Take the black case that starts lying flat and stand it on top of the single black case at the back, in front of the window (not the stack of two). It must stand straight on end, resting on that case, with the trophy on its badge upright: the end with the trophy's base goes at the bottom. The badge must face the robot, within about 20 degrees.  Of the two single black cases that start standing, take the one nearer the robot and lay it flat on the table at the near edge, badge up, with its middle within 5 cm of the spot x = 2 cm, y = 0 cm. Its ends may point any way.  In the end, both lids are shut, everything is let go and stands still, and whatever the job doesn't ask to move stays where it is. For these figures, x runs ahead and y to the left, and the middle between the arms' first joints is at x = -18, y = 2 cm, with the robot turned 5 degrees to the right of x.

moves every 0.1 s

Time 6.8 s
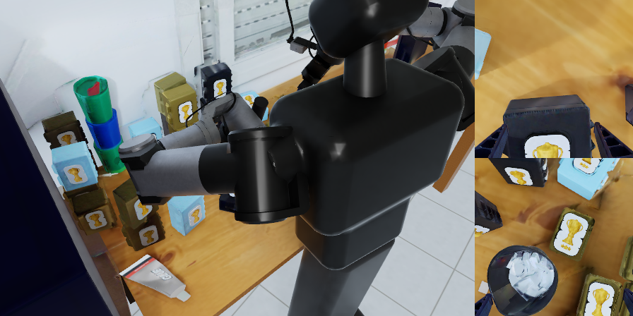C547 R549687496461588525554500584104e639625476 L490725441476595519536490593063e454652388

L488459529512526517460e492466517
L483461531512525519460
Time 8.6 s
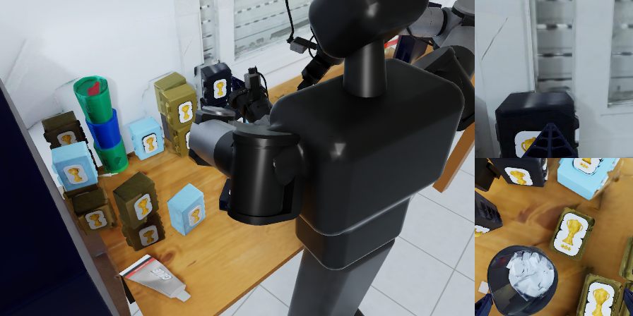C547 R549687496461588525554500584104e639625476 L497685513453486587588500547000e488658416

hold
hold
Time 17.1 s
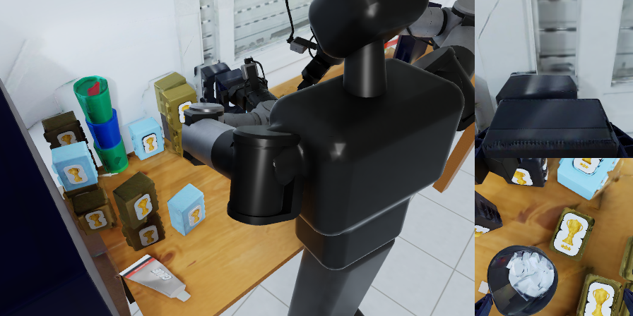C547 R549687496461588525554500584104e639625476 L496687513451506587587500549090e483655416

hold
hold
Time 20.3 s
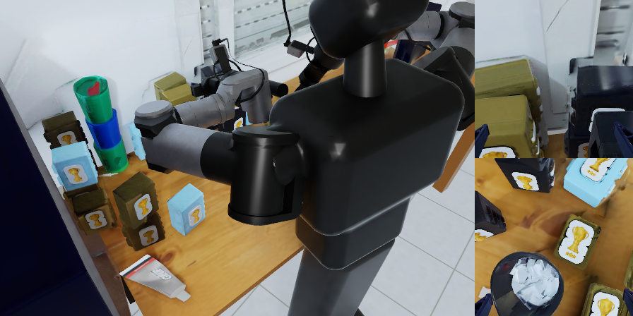C547 R545689495456586526549499587104e638628476 L476675496453539580587503549102e458643401

R464530474506486510500 L451465471486505492500
R458536463505484513500 L455466468489505493500
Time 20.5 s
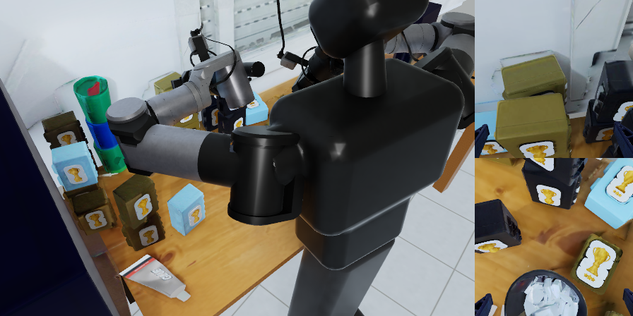C547 R536695489446580526540498592104e636635476 L466669489459550576589503546102e449633391

R457536460505485514500 L457466466492504493500
R460534457503488513500 L470475473495502495500e484480459
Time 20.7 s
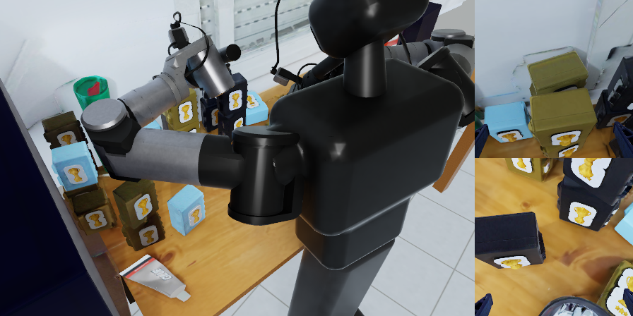C547 R527702482435573523531497595104e635645473 L458663483464556575590501543102e444626381

R462531456501490512500e491553478 L481482483498501497500e492491474
R472525472499494508500e490540483 L493494491
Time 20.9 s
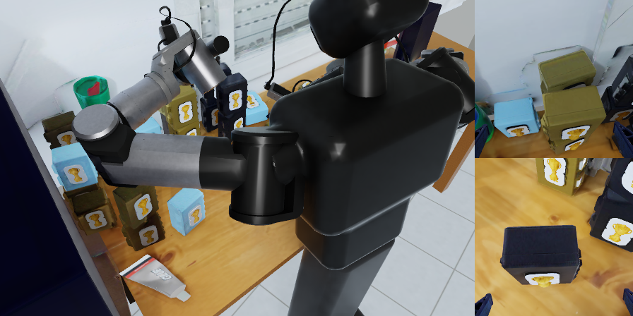C547 R519708473428567519524499597104e632654470 L455660480465558574590500543102e442625377

R482521489498498503500 L496496498
R491510501
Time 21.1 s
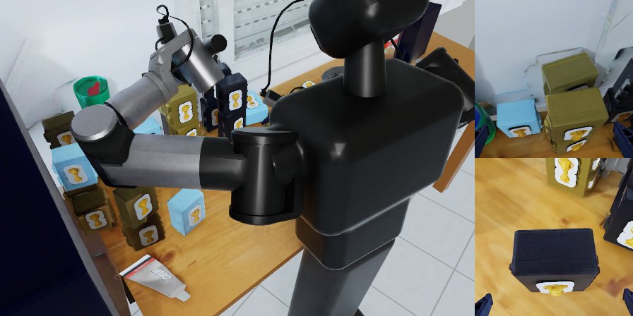C547 R516711472427566517523501597104e631658468 L455660479465558574590499543102e442624376

R498504500
hold
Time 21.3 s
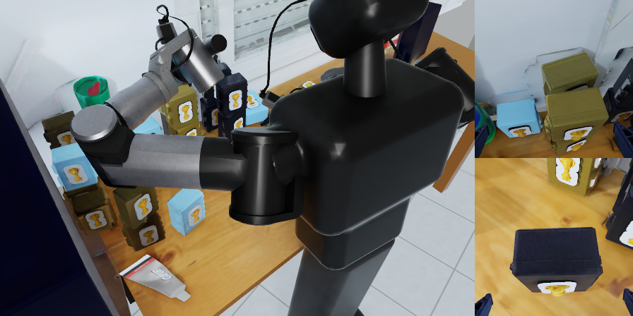C547 R516712472427566517523501597104e630659468 L455660479465558574590499543102e442624376

hold
R496503502
R492506502
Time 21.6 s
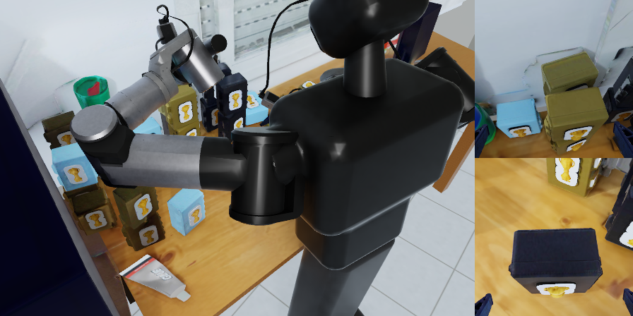C547 R515712472427566517523501597104e629660468 L455660479466558574591500542102e442624376

R485513503
R480518505
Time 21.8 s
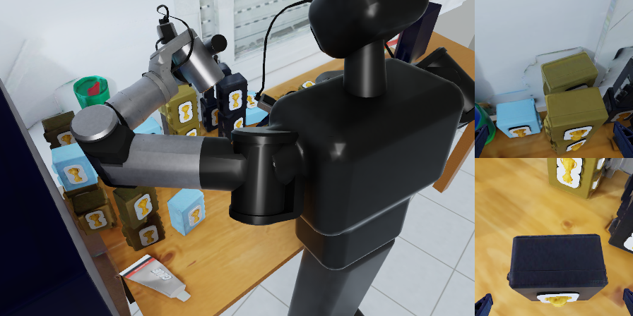C547 R511715473427566517523501597104e626662468 L455660479466558574591500542102e442624376

R478520506
R478520507
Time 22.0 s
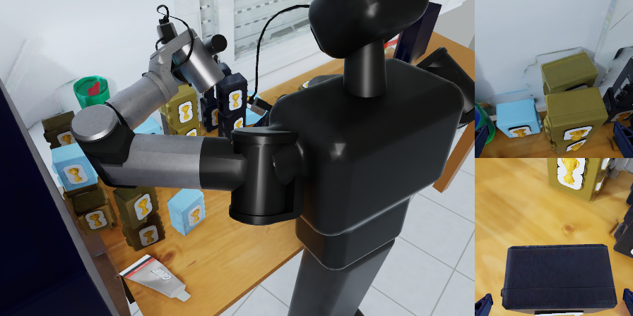C547 R507719474427566517523501597104e622664467 L455660479466558574591500542102e442624376

R484516506
R489511504
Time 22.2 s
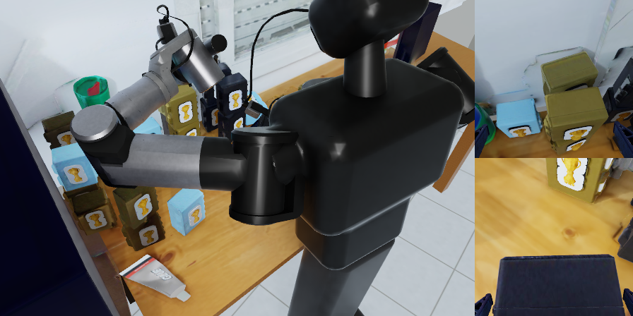C547 R504722474427566517523501597104e619666467 L455660479466558574591500542102e442624376

R494505502501500500460
R498501501501500500460
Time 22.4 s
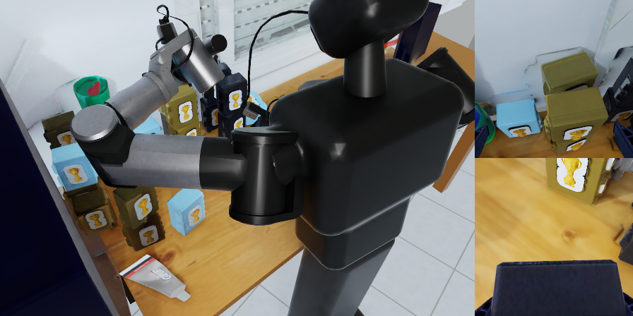C547 R503723475427566517523500597091e618666467 L455660479466558574591500542102e442624376

R500500501500500500460
R500500501500500500460
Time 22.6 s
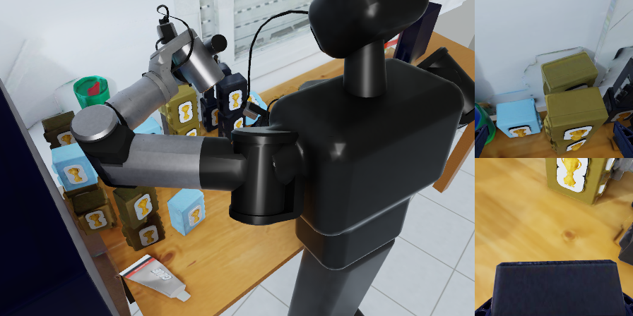C547 R503723475427566517523500597090e618666467 L455660479466558574591500542102e442624376

R500500501500500500460
R500500501500500500460
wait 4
R501493498499501499490
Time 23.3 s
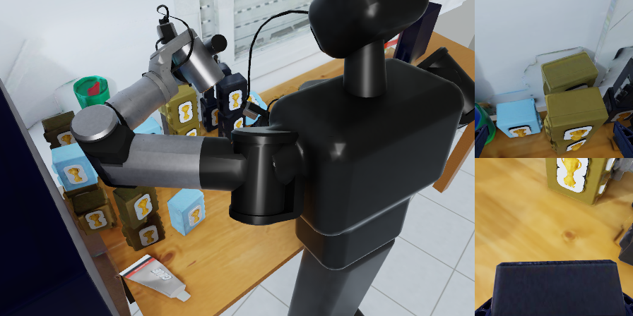C547 R503723475427566517524500597090e618666467 L455660479466558574591500542102e442624376

R502486496498501499490
R507479481492506496490
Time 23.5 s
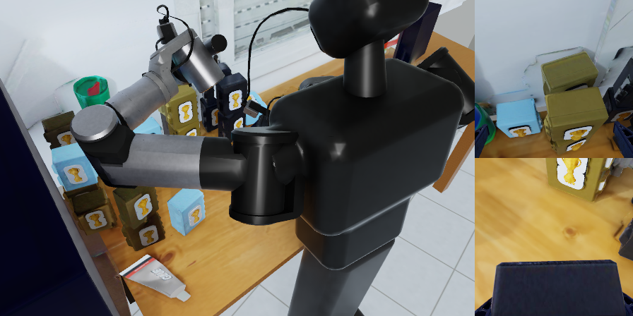C547 R505721473430569517527503596090e617665468 L455660479466558574591500542102e442624376

R513477468486511492490
R517481460482515491490
